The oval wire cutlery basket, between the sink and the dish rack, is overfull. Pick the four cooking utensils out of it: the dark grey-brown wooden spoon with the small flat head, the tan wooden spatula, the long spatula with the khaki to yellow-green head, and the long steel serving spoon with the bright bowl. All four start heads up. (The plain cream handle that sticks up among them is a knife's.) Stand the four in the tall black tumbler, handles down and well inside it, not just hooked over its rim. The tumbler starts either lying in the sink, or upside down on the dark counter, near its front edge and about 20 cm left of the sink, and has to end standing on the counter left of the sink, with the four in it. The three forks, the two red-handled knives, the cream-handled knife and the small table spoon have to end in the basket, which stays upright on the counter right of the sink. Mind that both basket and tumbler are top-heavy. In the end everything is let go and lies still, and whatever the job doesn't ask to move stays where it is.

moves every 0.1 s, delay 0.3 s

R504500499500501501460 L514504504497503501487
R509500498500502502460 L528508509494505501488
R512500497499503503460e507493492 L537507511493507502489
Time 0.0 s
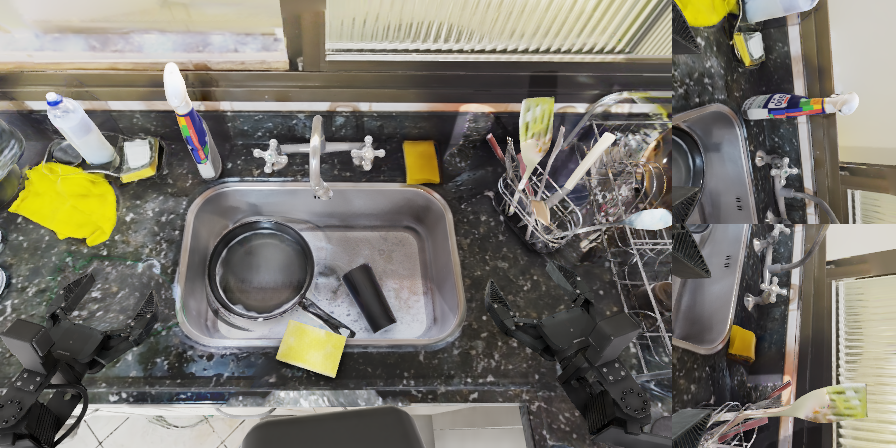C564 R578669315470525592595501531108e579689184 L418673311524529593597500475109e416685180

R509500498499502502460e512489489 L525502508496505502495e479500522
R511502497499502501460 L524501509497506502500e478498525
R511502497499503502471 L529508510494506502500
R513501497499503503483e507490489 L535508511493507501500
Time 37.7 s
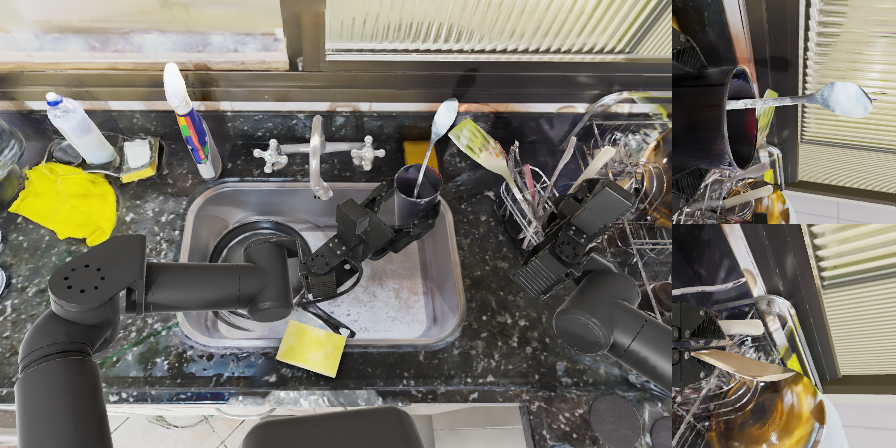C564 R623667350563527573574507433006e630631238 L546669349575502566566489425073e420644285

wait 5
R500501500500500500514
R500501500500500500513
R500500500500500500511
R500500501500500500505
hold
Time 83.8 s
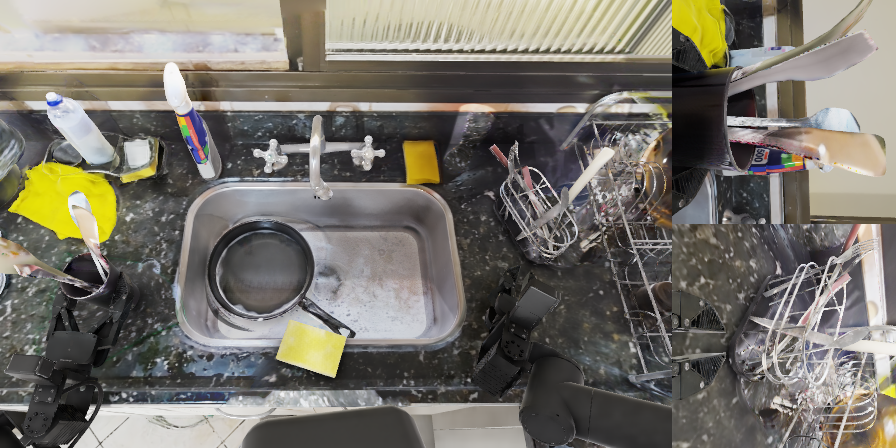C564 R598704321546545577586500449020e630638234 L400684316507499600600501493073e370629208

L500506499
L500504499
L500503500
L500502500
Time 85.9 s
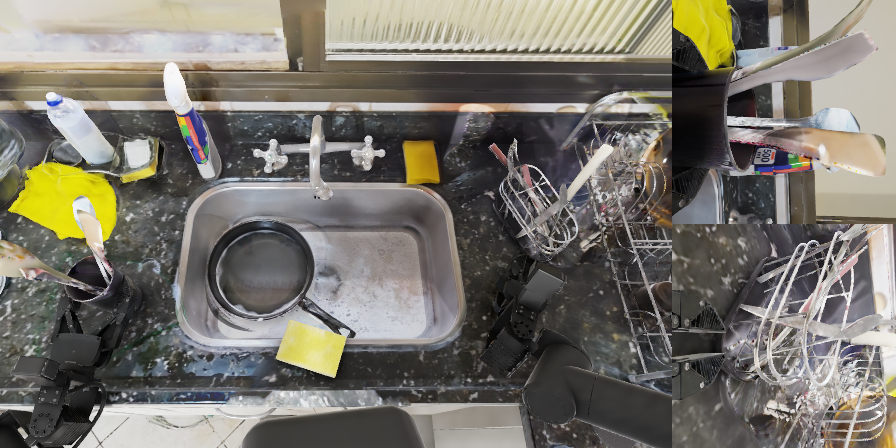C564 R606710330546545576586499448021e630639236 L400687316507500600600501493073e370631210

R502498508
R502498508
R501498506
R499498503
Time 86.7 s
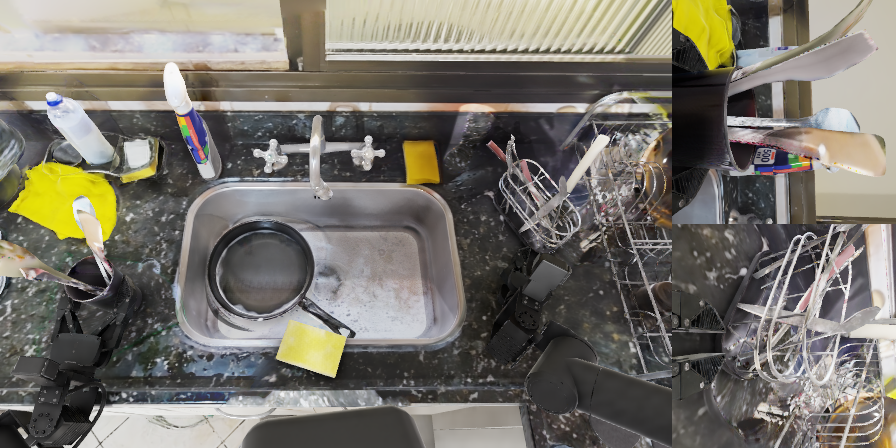C564 R608709333546545576586499448021e630638236 L400687316507500600600501493073e370631210

R499499502
R499499501
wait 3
R496497494 L500500500500500500516
R492495488 L500500500500500500516
R489492482 L500500497500500500514
R489491479 L500501493500500500507
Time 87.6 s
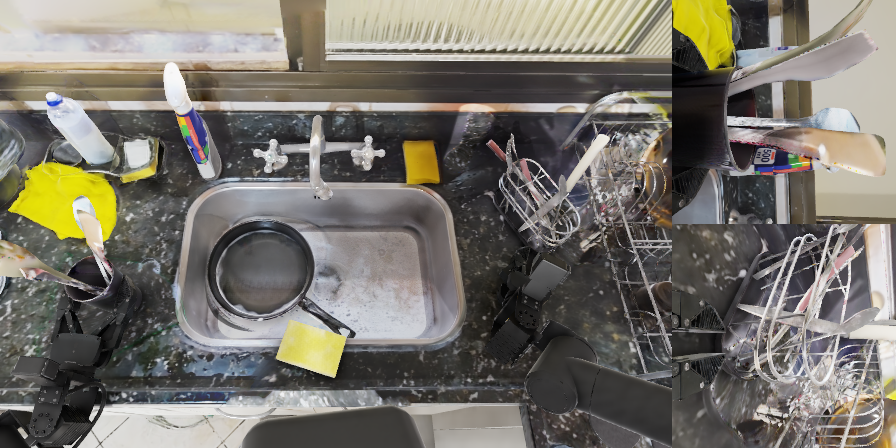C564 R607708333546545577586500449021e630638236 L400687316507500600600501493074e370631210

R489490481 L498502483
R491492483 L497503477
R492493485 L496503477
R496498490 L497503481
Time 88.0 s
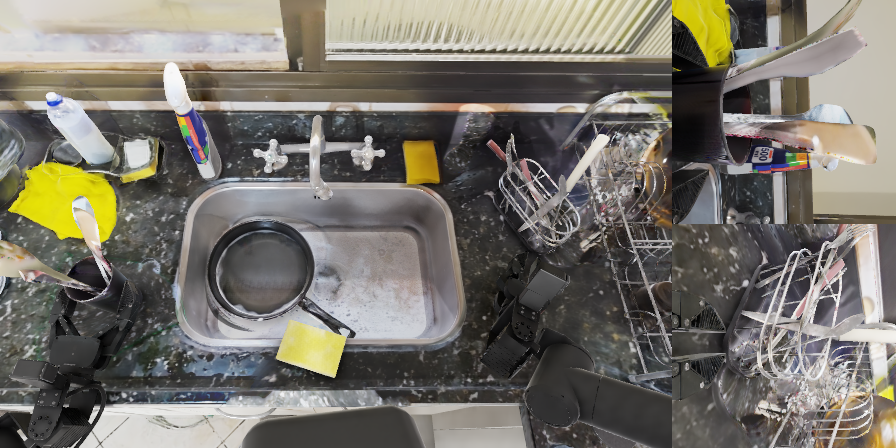C564 R603704327546544577586500449021e630637234 L401686313508498600600501492088e370630209

R499501495 L498502485
R501502497 L499502488
R501502498 L498502490
R500502498 L499502491
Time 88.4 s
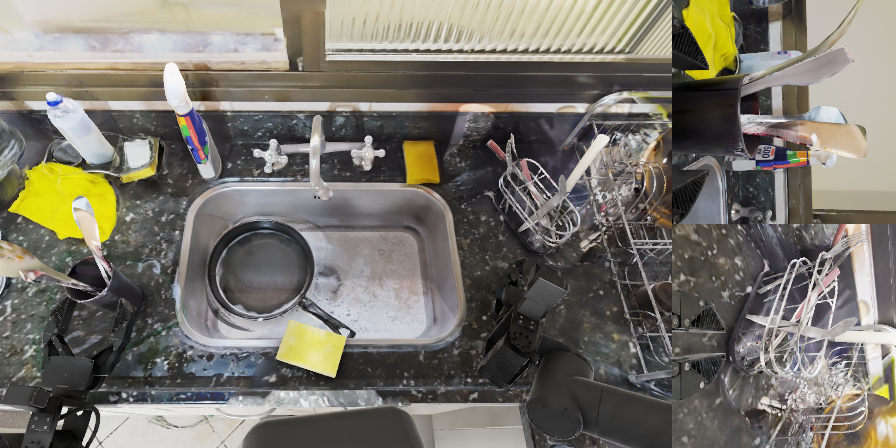C564 R601701324546544577586500449021e631636233 L400687306507499600600501493088e370629206

R500502498 L498502492
R500502498 L498502493
R500502499 L498502493
L498502493
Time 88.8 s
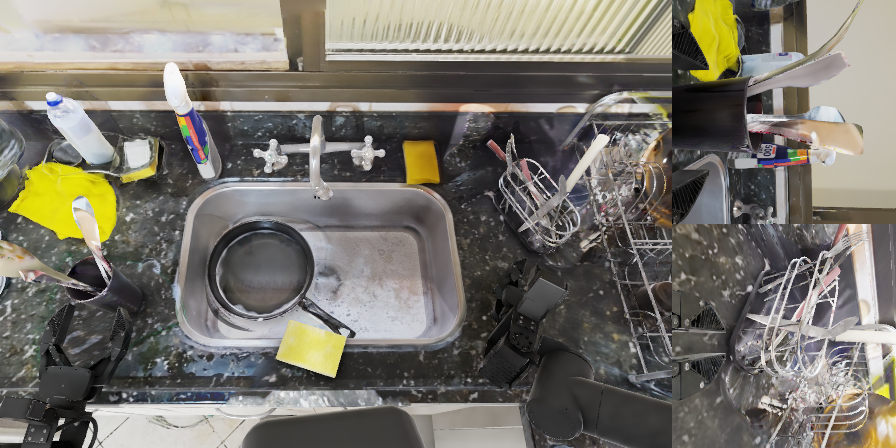C564 R601701324546545577586500449021e631636233 L400687302507499600600501493088e370628205

L498502496
L499502498
L499502499
L499502499
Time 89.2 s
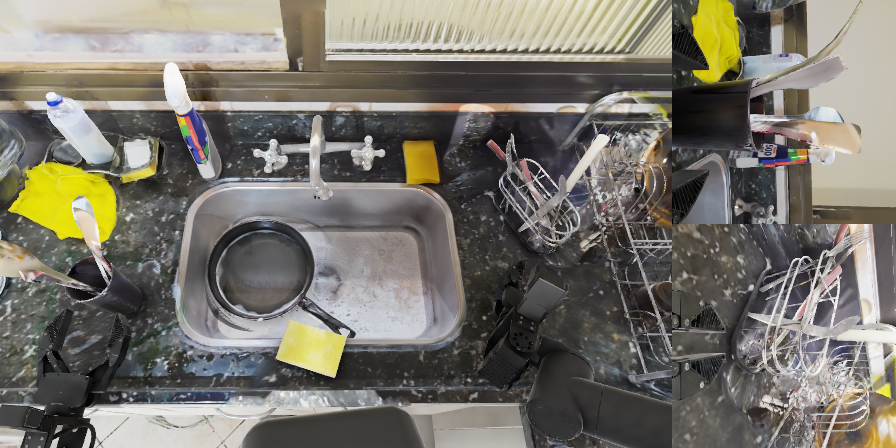C564 R601702323546545577586500449021e631636233 L400687300507499600600501493088e371628204

hold
hold
hold
hold
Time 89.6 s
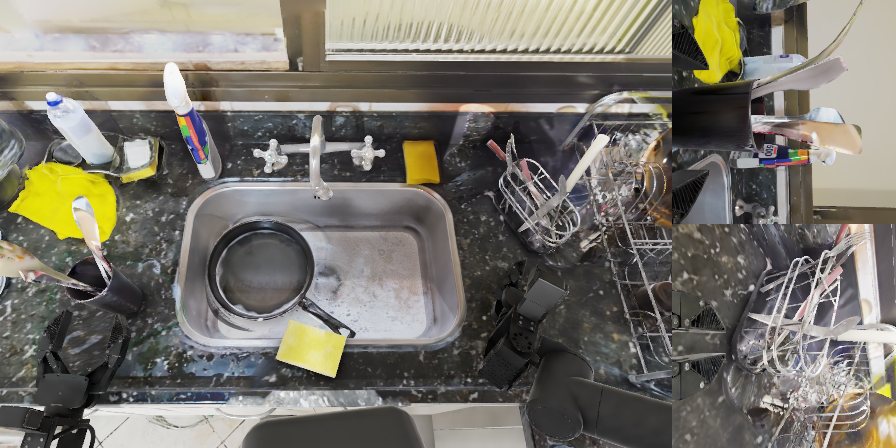C564 R601702323546545577586500449021e631636233 L399687300507499600600501493088e371628204

hold
hold
hold
hold
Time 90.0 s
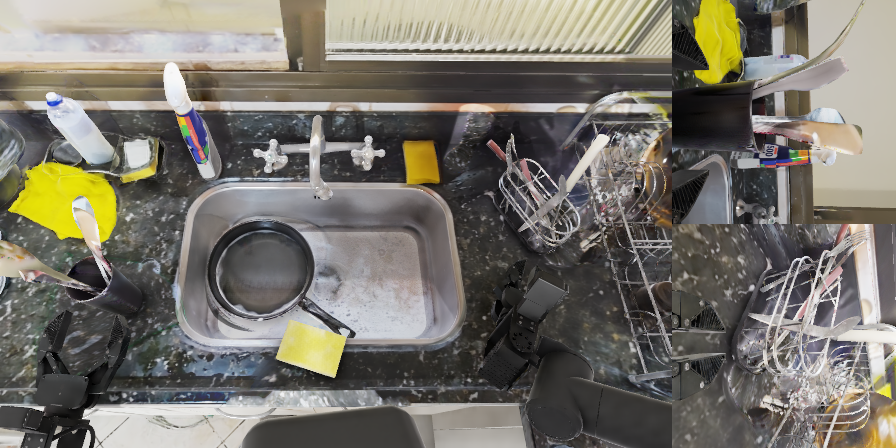C564 R601702323546545577586500449021e631636233 L399687300507499600600501493088e371628204

hold
hold
hold
hold
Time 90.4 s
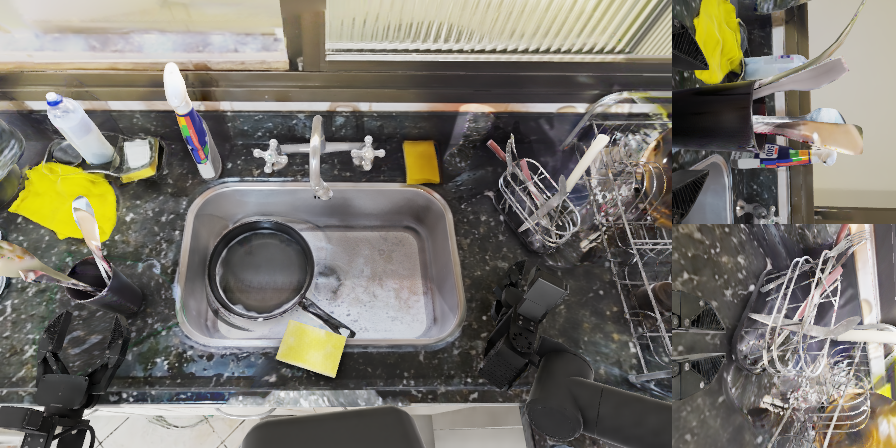C564 R601702323546545577586500449021e631636233 L399687300507499600600501493088e371628204

done
